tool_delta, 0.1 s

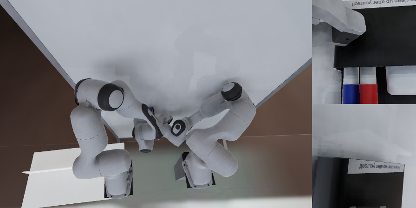R -52 1124 458, -74 9 67, -66 13 -74, 0. L -69 1053 467, 3 27 96, -100 2 3, 29. Camera 1289, -2 89 46, 100 2 0

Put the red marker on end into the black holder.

R497499496500499500500 L484510468497518498499
